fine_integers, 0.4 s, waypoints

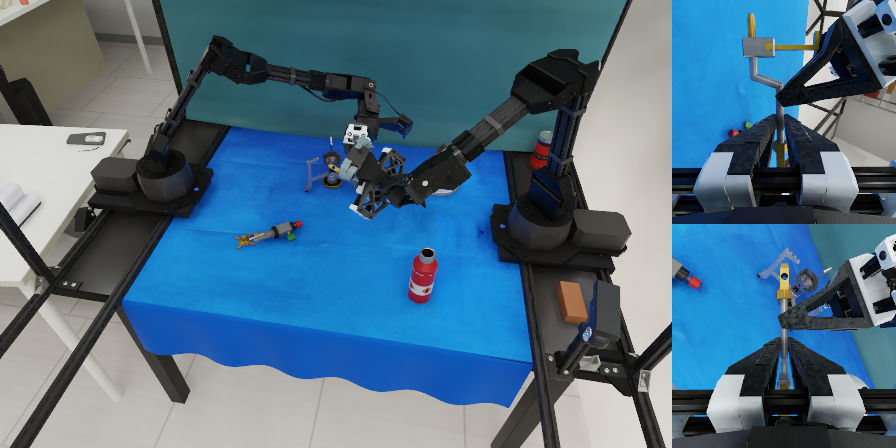R -41 -47 160, 66 55 -50, 74 -38 55, 7. L -20 -26 162, -79 3 -61, -61 -1 79, 7. Camera -819 -128 792, 70 13 -70, 17 -99 -1
-4085,-4656,16008,-20918,-17432,-15654,741,-2021,-2608,16162,16827,-16815,-8588,704

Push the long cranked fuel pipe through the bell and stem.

-4037,-4744,15902,-20985,-17444,-15564,0,-953,-2705,16997,16783,-16821,-8613,2248
